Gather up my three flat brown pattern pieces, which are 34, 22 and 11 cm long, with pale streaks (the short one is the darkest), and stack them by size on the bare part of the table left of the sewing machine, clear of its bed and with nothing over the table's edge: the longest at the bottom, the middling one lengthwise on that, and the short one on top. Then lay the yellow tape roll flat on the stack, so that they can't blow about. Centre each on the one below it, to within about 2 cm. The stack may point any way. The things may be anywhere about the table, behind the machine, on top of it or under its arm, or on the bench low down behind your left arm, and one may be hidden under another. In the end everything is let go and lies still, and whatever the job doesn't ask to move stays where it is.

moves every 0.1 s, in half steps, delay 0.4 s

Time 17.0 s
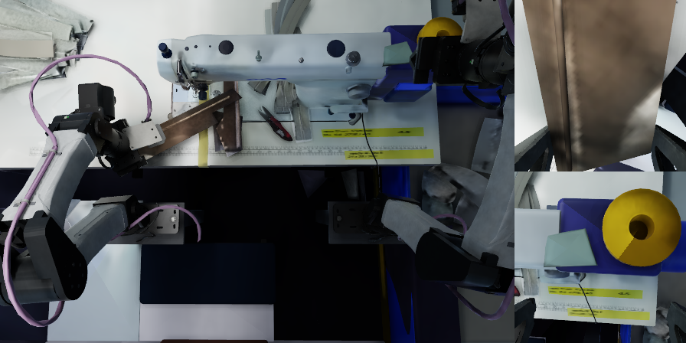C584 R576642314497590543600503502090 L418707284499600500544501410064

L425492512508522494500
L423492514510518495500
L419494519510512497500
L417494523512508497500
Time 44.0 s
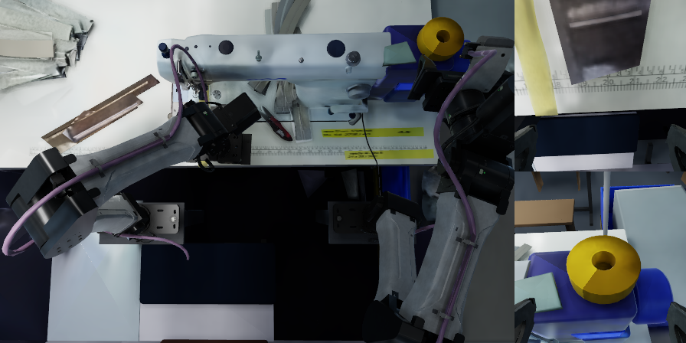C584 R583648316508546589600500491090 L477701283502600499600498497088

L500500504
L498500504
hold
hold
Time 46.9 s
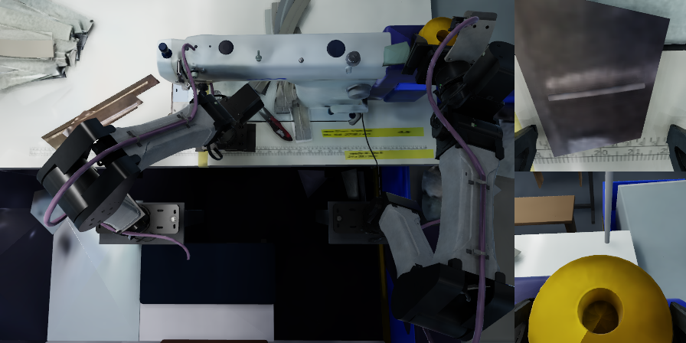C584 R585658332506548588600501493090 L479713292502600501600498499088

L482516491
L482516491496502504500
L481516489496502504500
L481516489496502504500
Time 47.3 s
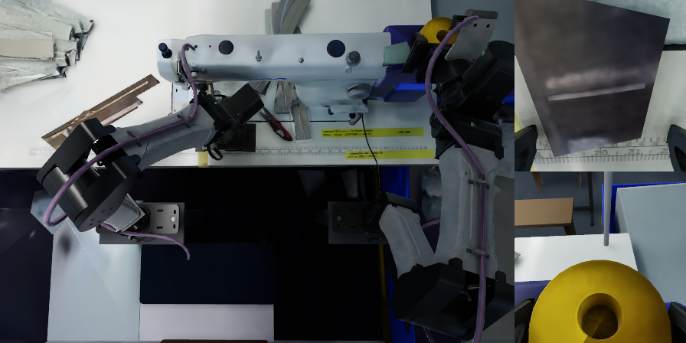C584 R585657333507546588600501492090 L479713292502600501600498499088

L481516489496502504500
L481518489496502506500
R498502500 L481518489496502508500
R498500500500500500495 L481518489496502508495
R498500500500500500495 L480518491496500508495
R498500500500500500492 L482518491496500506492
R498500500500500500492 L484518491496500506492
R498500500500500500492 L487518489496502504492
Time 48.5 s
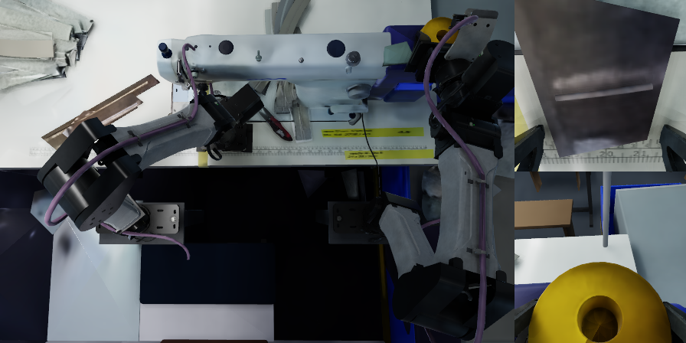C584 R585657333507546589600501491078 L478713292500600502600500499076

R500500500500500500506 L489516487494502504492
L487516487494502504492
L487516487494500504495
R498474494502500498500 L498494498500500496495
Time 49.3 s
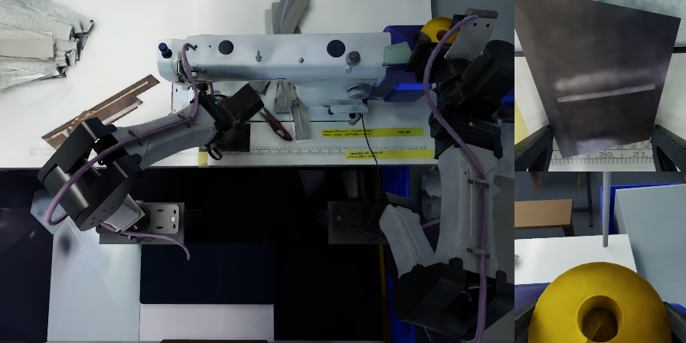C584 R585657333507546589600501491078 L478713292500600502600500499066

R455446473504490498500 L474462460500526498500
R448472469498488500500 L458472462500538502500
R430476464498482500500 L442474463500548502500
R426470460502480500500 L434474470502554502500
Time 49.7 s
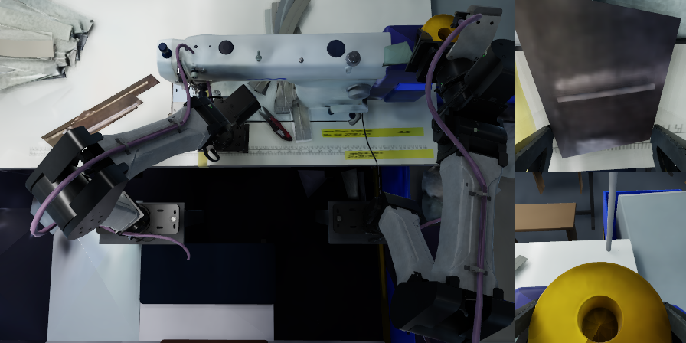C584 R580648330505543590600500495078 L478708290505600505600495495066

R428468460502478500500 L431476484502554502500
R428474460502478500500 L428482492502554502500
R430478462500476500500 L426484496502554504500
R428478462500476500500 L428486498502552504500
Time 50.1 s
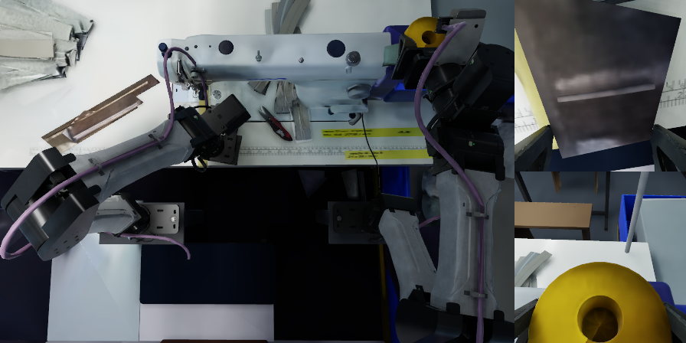C584 R569646326495544590600500505078 L471705285505600505597496477066

R430480464500474500500 L430486500502550504500
R428478464500474498500 L430488500502548502500
R428478466500472498500 L430488502502548502500
R428476466502472500500 L430490500502546502500
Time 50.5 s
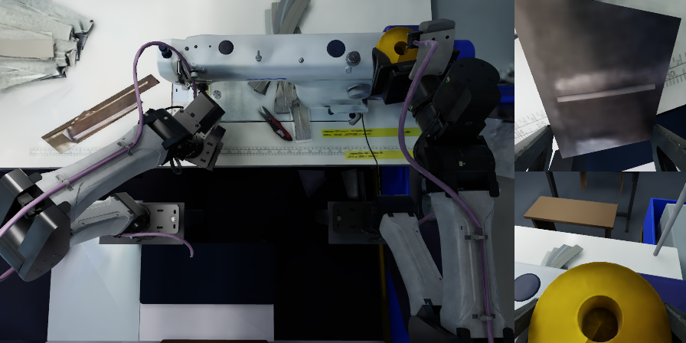C584 R556645320482545588598500521078 L460704286504600505590499457066

R430478468502472500500 L432490502502546504500
R430480470504472500500 L434492500500544504500
R430484470504472500500 L434496502500542504500
R430490472504474502500 L434498502498542504500
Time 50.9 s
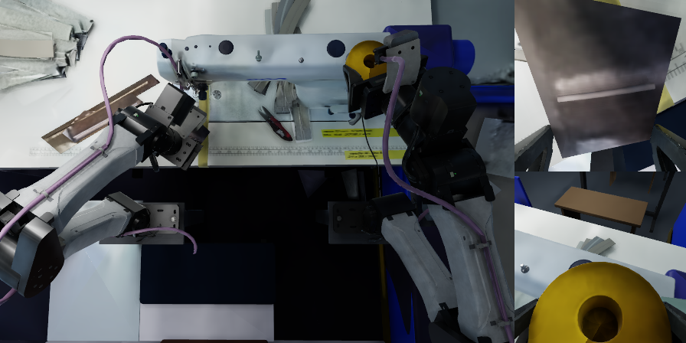C584 R543646314467547582593500538078 L448703288503600506581501442066

R429498476502474502500 L432500502498540504500
R429506478502476502500 L432500504498540502500
R429516482502478502500 L432502506496540502500
R429522480502478502500 L431504508494540502500
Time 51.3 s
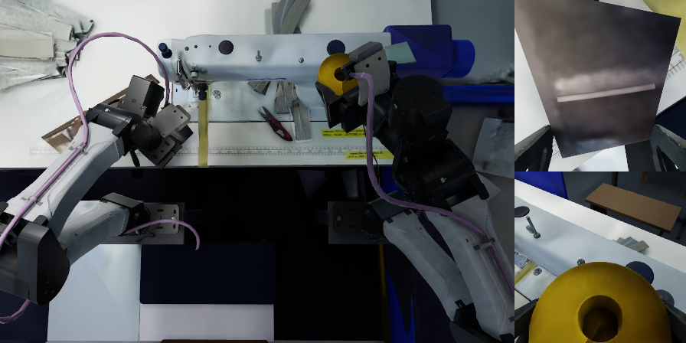C584 R530646308453548574584500554078 L436703290501600505572503430066

R431518482504480504500 L431504516496538500500
R431512484506480508500 L428500528500536500500
R429510488507482510500 L426494540506534498500
R426512492507484510500 L425494546508534498500
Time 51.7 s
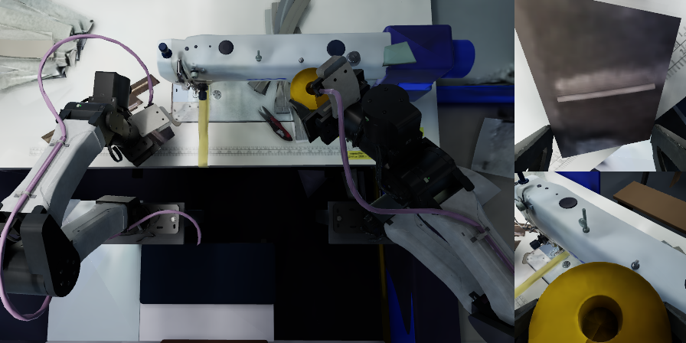C584 R518652303443551564574500567078 L424705290499600501562501422066

R426516494510486509500 L425494550508530498500
R426516498509488511500 L427496552508528500500
R428516502511490511500 L427498552508522500500
R428514506509492513500 L427500552508520500500
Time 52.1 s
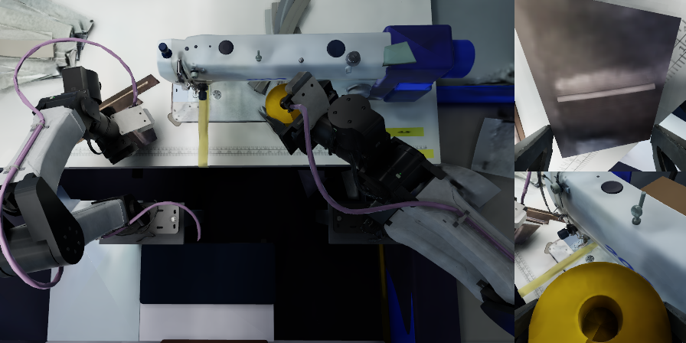C584 R507659299435552555565501576078 L411706292499600497553498415066

R425514508509492513500 L425500552508516500500
R425514508509494515500 L425500552508514500500
R447498509511498513500 L450496539508510500500
R452496507509498513500 L468498526508510498500
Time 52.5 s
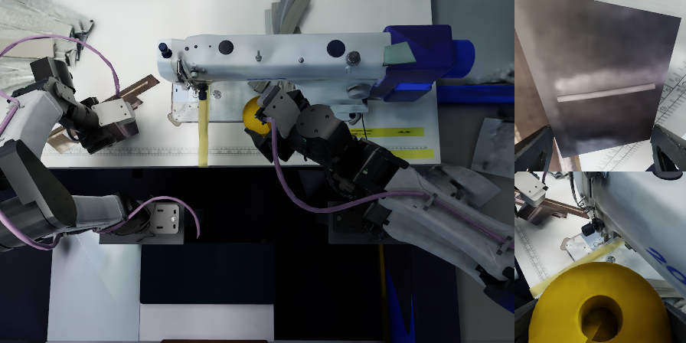C584 R496667296431553549559501581078 L399708299499600498546498411066

R455492509509498513500 L483500517508508496500
R453500507507498512500 L485502515508506496500
R466496506505500510500 L489498517508504496500
R470492506507500510500 L495494518510504497500
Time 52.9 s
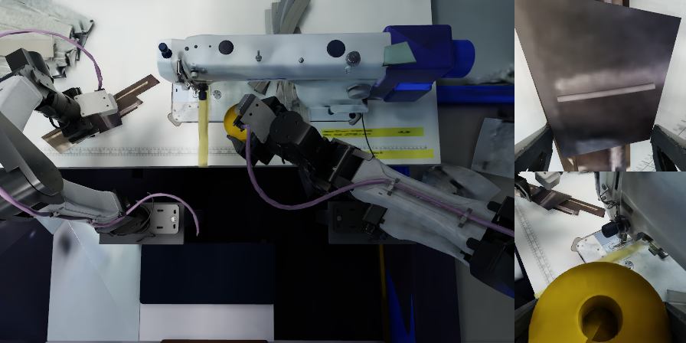C584 R487673295429552547555500583078 L390710304498600499543500410066

R473490508507500510500 L497492516508502496500
R474496506506500508500 L499492514508502496500
R478498505504500506500 L499494512506500496500
R478496505504500506500 L499494512506500496500
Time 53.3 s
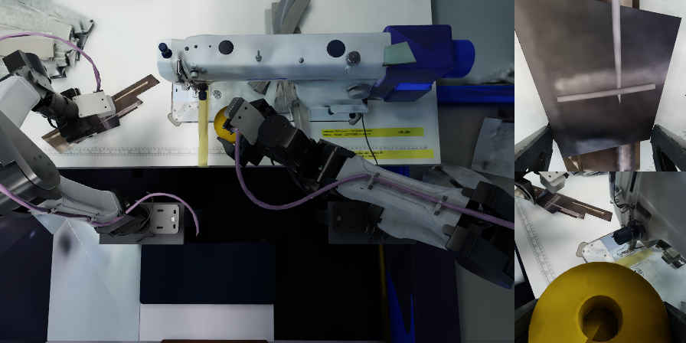C584 R482676295427550546554501584078 L388712305498600499541500409066

R480494505504500506500 L499494512506500496500
R480496507504500506500 L499496512506500496500
R480492507504500506500 L502496508
R484488507504502506500 L502498504
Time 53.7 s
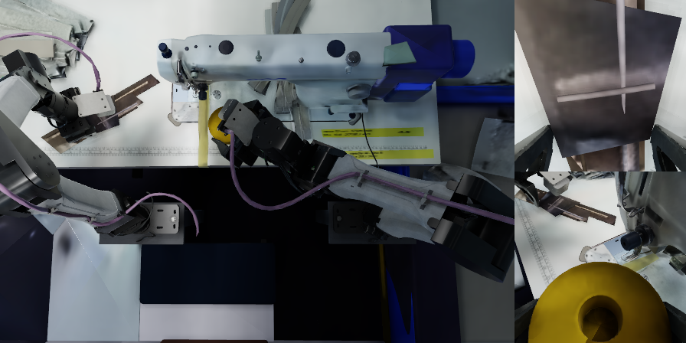C584 R479678295426549546553501585078 L388712305499600500540501409066

R486484507504502506500
R488480507506502508500
R489480509506502506500
R490482507504502506500
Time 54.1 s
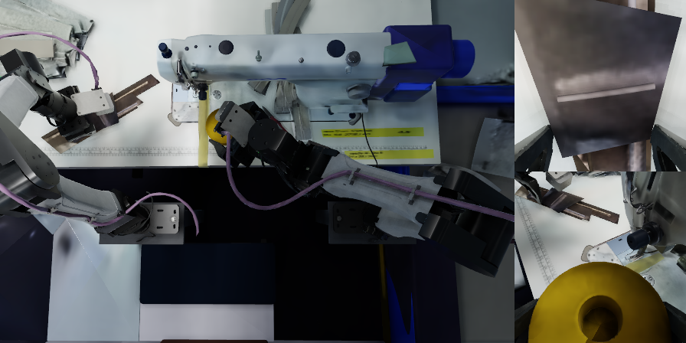C584 R477681295426550545552501585078 L388712306500600503541502409066

R492484508504500504500
R492484506
R492484506
R494486506
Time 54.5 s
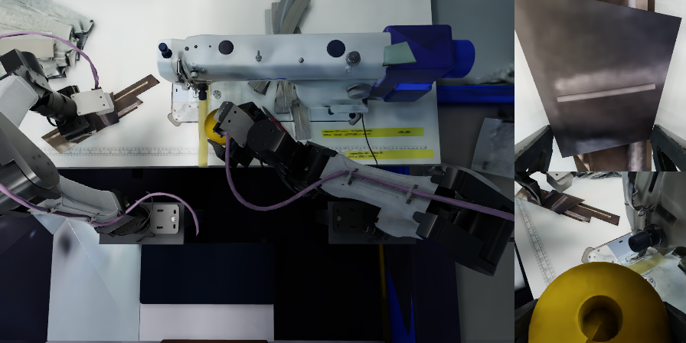C584 R477680295426549546553500585078 L388712307500600503540503409066

R494488504
R498494502
hold
hold
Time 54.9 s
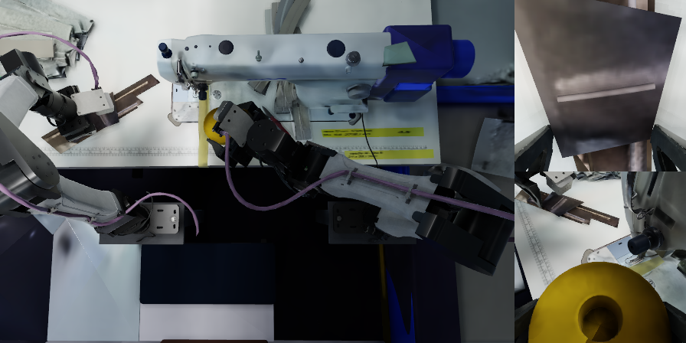C584 R476679295425547546553501585078 L388712307500600503540503409066

hold
L500500498500500500520
L500500498500500500520
L500500498500500500512
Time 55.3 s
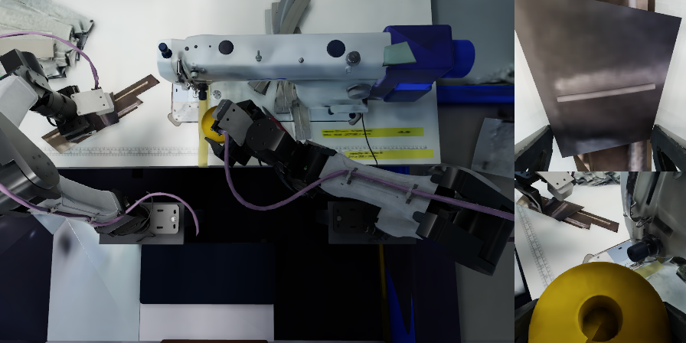C584 R476678295425546546553501585078 L388712307500600503540503409066

hold
hold
hold
R476498493 L500480502502500502500
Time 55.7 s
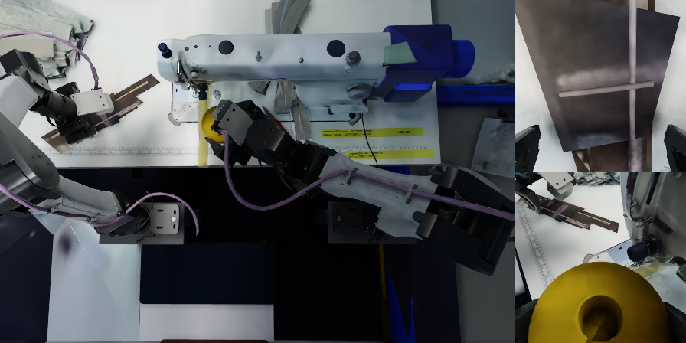C584 R476678295425546546553501585078 L388712306500600503541503409085

R455498485498498500500 L498462504506500504500
R433498482 L492434504504498500500
R427502484 L488410503504498498500
R452504491 L490428499
R454508499496506498500 L483438485499496486500
R452510503496506498500 L475444475495494476500
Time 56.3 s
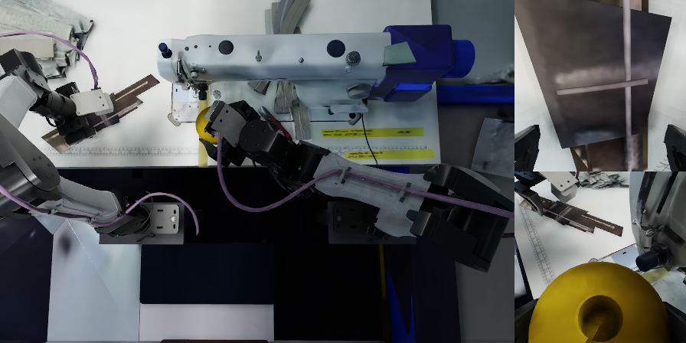C584 R469677294423546545550500587078 L388708306500600504541503409085

R456512503496506498500 L475454479497494478500
R450518503496506496500 L473458482500496474500
R446522505496508494500 L479464477498498466500
R429524512498508494500 L473464480502496466500
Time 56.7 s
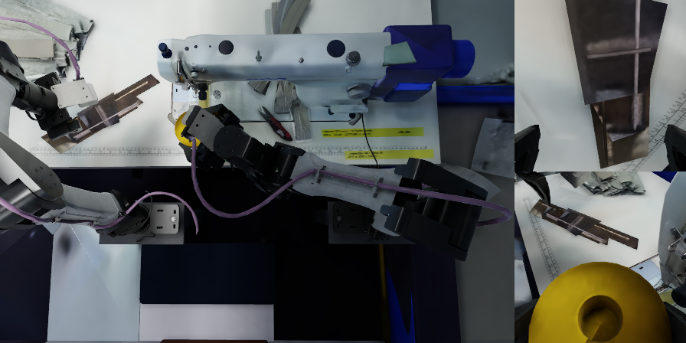C584 R459677293423545545550499587078 L382696307502600506544505410085

R427528512496506494500 L471462482506496468500
R431532514496504492500 L485468483508498470500
R433534516494502492500 L489468487508500470500
R433536516494500494500 L487470487509500475500
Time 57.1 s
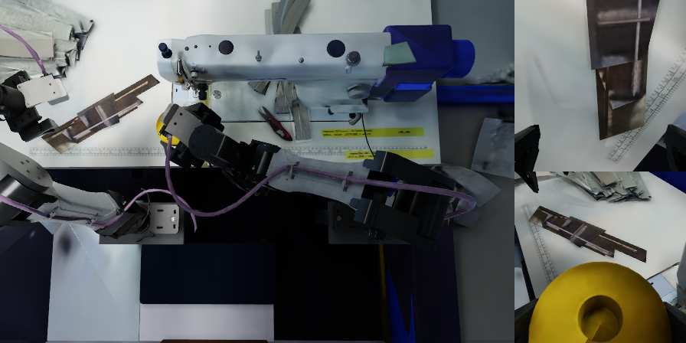C584 R448678294423545546550498586078 L373688305511599509550502413085

R433540514494498494500 L485468489511498475500
R433544512492496494500 L488472491511498479500
R431546512492492494500 L492476494511500479500
R431544514492492496500 L504486498507502482500
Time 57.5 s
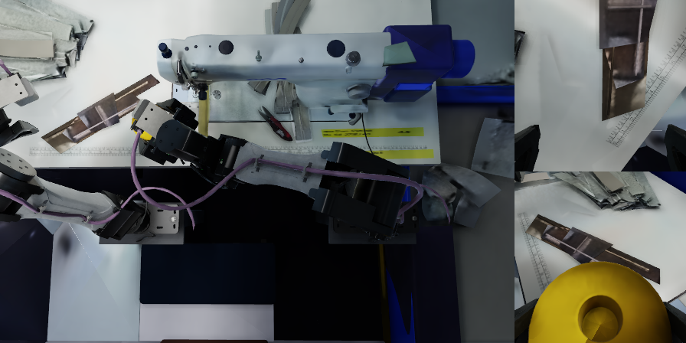C584 R435680298424546546551498586078 L366682302521597514553501415085

R431546516494492496500 L512496501503502486500
R433548516494490496500 L516502503501502488500
R433552518496490494500 L514504503501502490500
R437554520496492494500 L512504503500502492500
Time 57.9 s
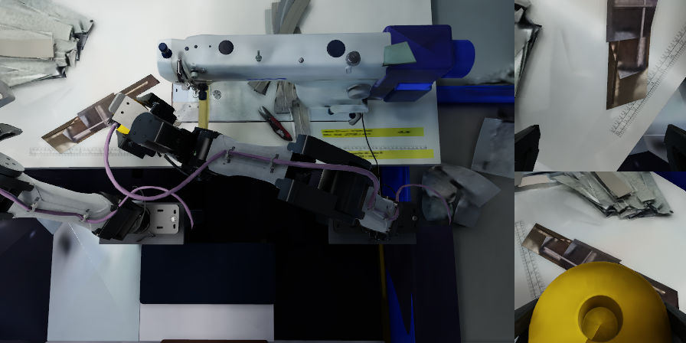C584 R422683301423546544549499587078 L362678300526594520554503416085

R438556524496492494500 L510504505500500492500
R443560523496492492500 L508504504
R445564521496492492500 L506502502
R451568519495494490500
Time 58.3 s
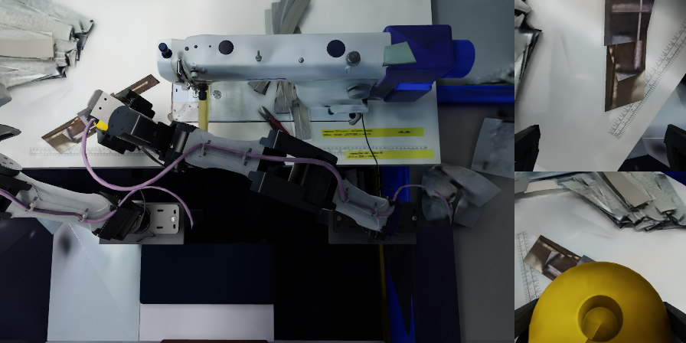C584 R409687304420544541546500589078 L363677300528594520554502416085

R457572516495494490500
R469578512495494490500
R484580507495494488500
R494576506495496488500
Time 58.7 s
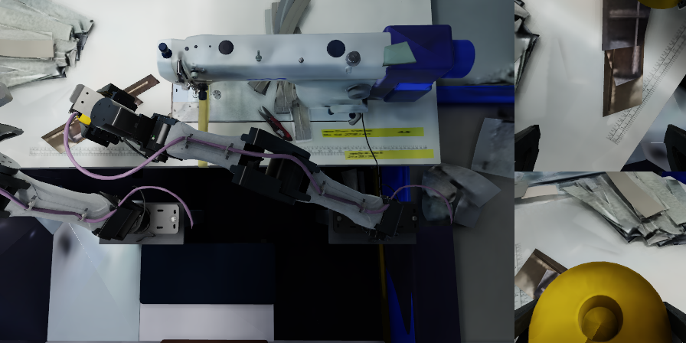C584 R398692309418542539543500590078 L364678301531593521554501416085

R502568502495496490500
R504558500496498492500
R506550500496498494500
R506546500496498496500
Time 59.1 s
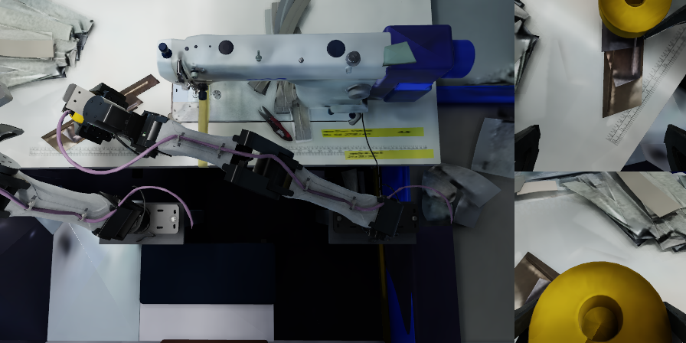C584 R392700310418543537541500591078 L364678301531593521554501416085

R504546500
R504544502
R504548502
R506544502
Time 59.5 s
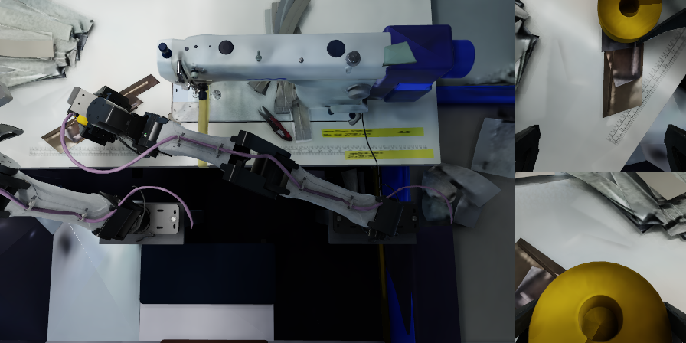C584 R393704310419545537541500591078 L364678301531593521554501416085

R506536502
R504528502
R504526502
R506528500
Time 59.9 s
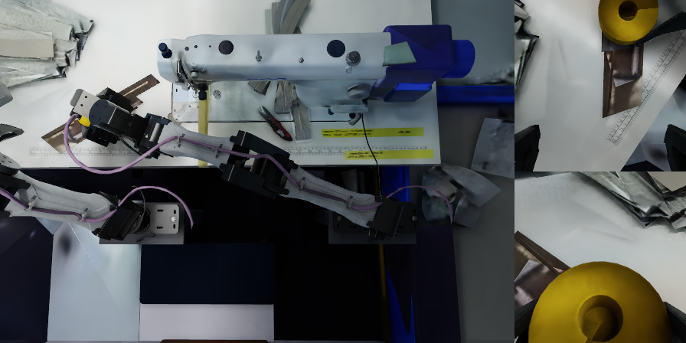C584 R393707310419546536541500591078 L364678301531593521554501416085

R506528500
R506528500
R506528500
R506524498
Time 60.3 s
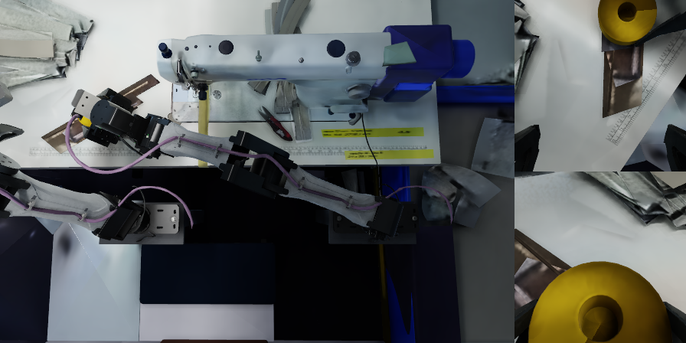C584 R392707310418545536541500591078 L364678301531593521554501416085

R504514498
R504512498
R504512498
R504512496
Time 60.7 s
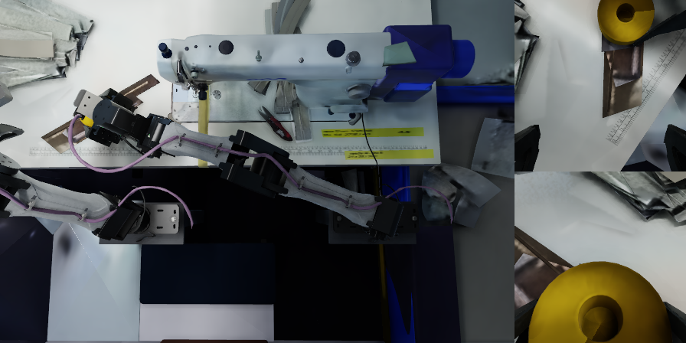C584 R393709311418545536540501592078 L364678301531593521554501416085

R504512498
R504512498
R504512498
R504512498
R504510498
R504510496
R504510498
R504510498
R504510498
R504510498
R504510498
R504510498
R504510498
R504508498498500496514
R504506498498500496512
R500498500500500498508
R496490500
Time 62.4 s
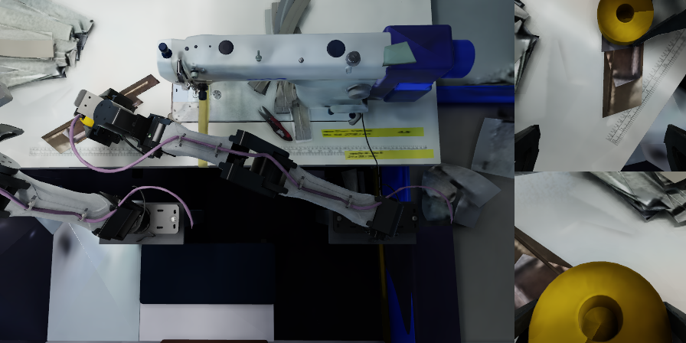C584 R393709311418545536540501592078 L364678301531593521554501416085

R496490500
R496490500
R496490500
R496490500
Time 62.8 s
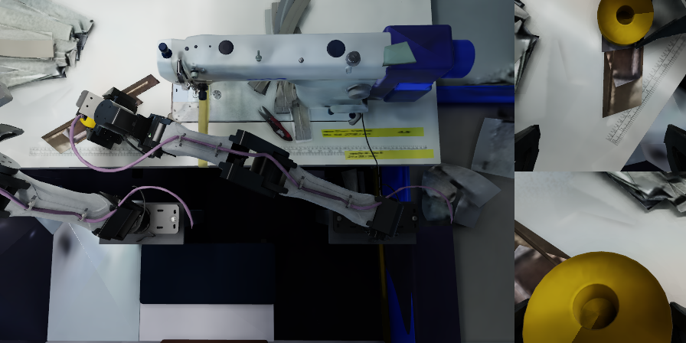C584 R394711310419548535540501591089 L364678301531593521554501416085

R496490500
R496490500
R496490502
R496490502
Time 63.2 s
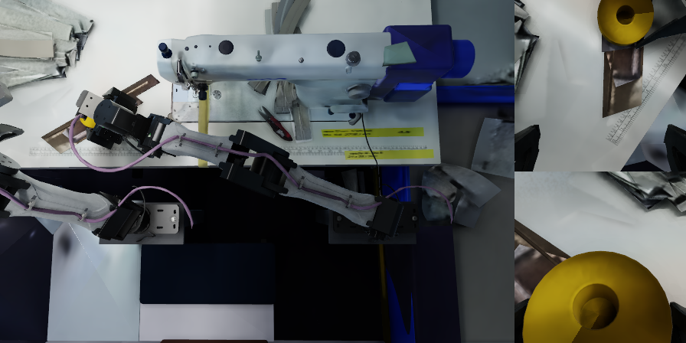C584 R394711310420548535540501591089 L364678301531593521554501416085

R498490502
R496490502
R496492502
R496492502
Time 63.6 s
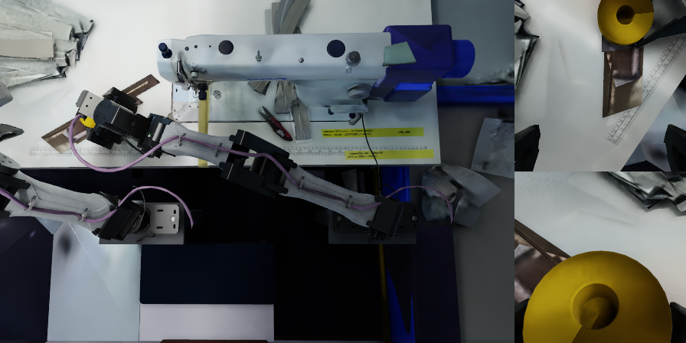C584 R394711310420548535540501592089 L364678301531593521554501416085

R498492502
R498492502
R496492502
R496492502
R496492502
R496492502
R496492502
R496492500
R498494502
R498494502
R498494502
R498494500
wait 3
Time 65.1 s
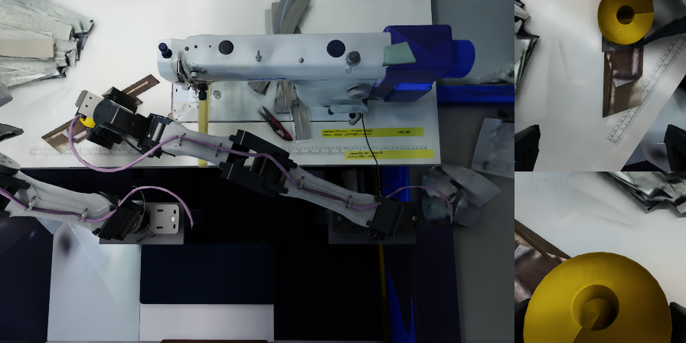C584 R393711311419548535540500592089 L364678301531593521554501416085

hold
hold
R500476500500500502500
R502450498502500504500
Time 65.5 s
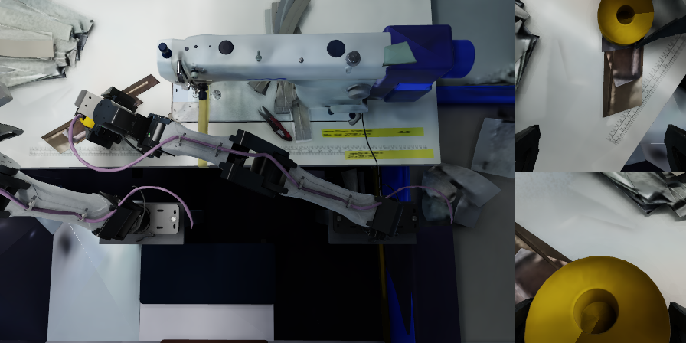C584 R393710311419547535540500592089 L364678301531593521554501416085

R514418493500500502500
R525380487500500500500
R541370480500500496500
R549364477502500496500
R562384472502500496500
R568408470502502494500
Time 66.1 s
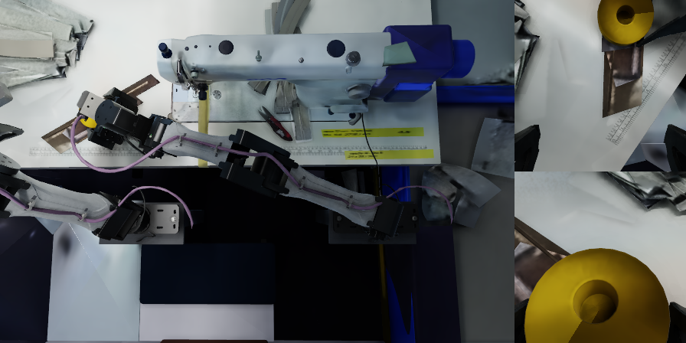C584 R396710310421550535540500592089 L364678301531593521554501416085

R572432466502502494500
R570438466504500496500
R568432464506500500500
R564424468508500504500
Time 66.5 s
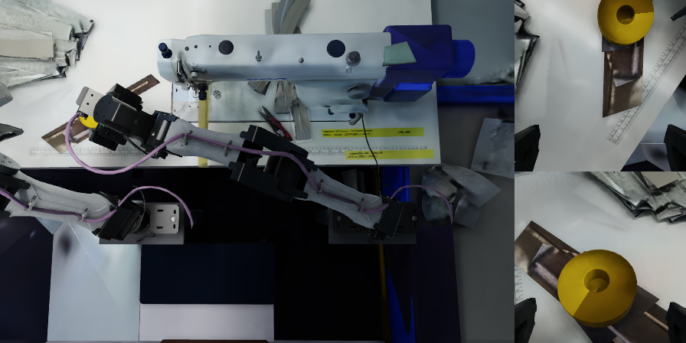C584 R406697306423554534540500592089 L364678301531593521554501416085

R562416470510500509500
R562416472511500511500
R564422474511500513500
R566426474509500513500
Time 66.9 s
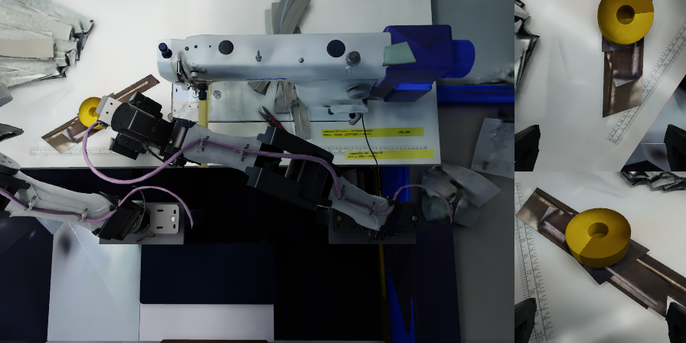C584 R419697300427560533540498592089 L364678301531593521554501416085

R561428480507502514500
R553428487505502516500
R543432492505502516500
R524440497505502514500
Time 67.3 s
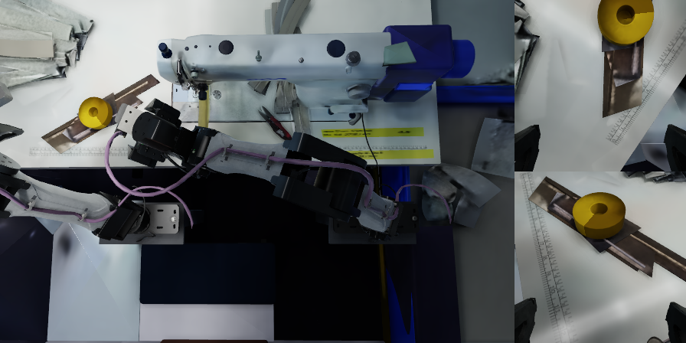C584 R431692295427559534539496592089 L364678301531593521554501416085

R520446499503502514500
R518450501501500514500
R524454501499500512500
R520450503499500512500
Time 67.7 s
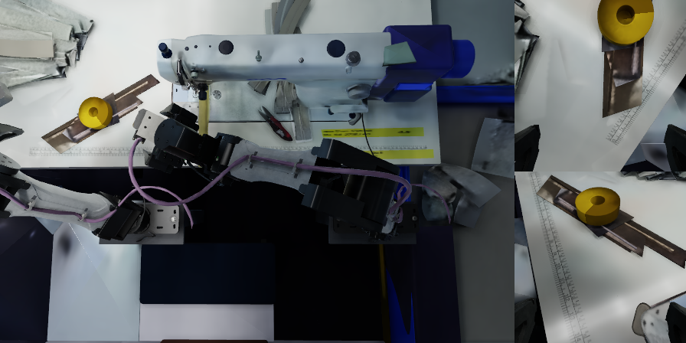C584 R440688292425557535540496592089 L364678301531593521554501416085

R518450505499500514500
R516452503499500514500
R518456501497500512500
R516456501497500512500
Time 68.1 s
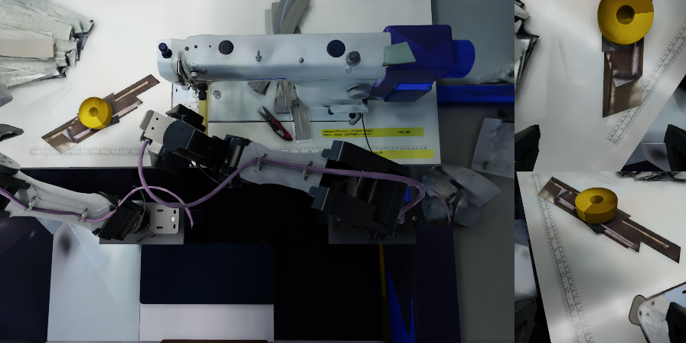C584 R443687292425556535540497592089 L364678301531593521554501416085

R510456501499500512500
R504458500499500512500
R502460500499500510500
R502462500499500510500
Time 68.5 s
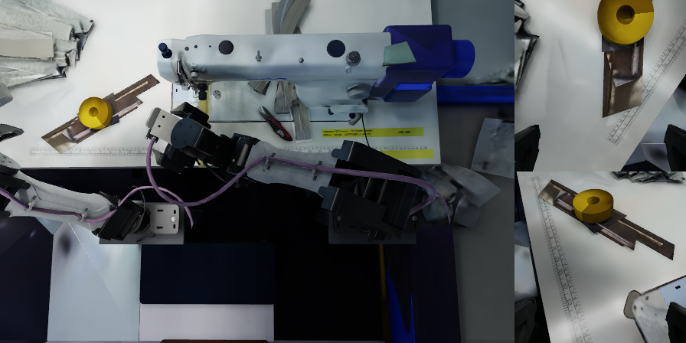C584 R445686293424555535540498592089 L364678301531593521554501416085

R502464500500502508500
R502464500500502508500
R502466502500502508500
R502480502
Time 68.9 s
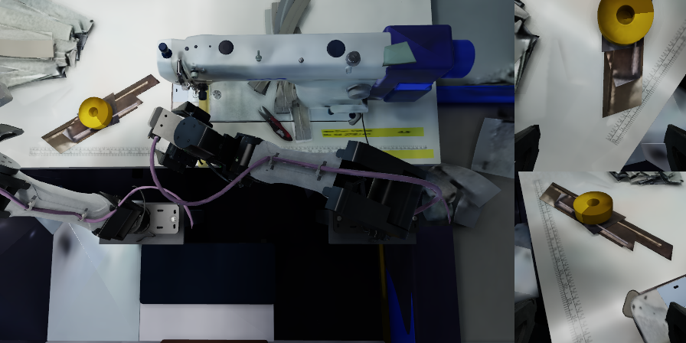C584 R446685293423554534540498592089 L364678301531593521554501416085

R502496500
R500506500
R500506498
R500506498
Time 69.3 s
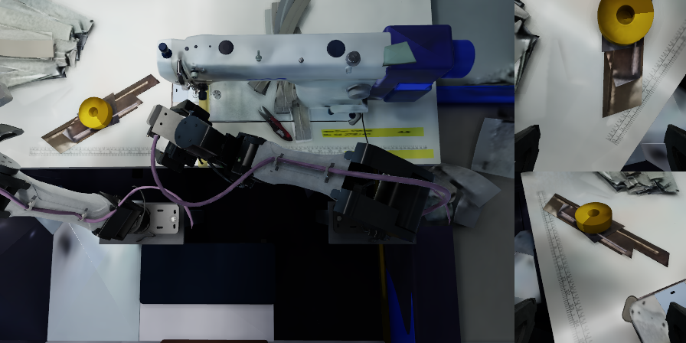C584 R446680293421550535540500591089 L364678301531593521554501416085

R500506498
R500506498
R500506498
R500506498
R500506498
R500506498
R500506500
R500506500
R500506500
R500506500
R500506500
R500506500
R500506500
R502506500
R500506500
R500504500
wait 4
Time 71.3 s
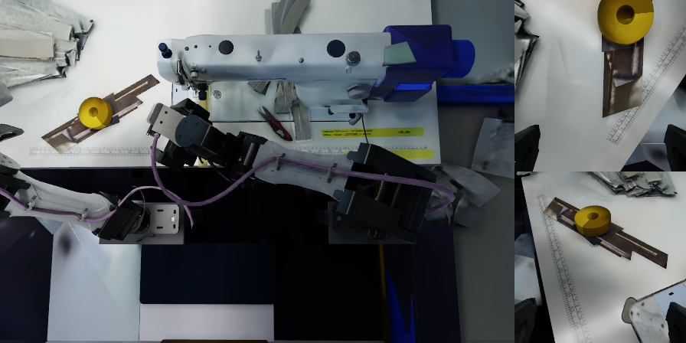C584 R446680293421551535541500591089 L364678301531593521554501416085

hold
hold
hold
hold
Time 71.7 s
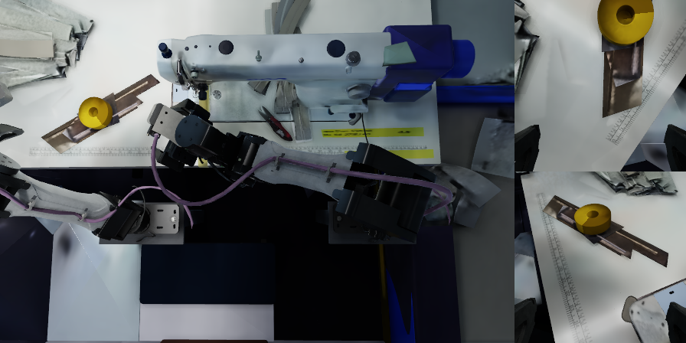C584 R446681293421551535541500591089 L364678301531593521554501416085

done
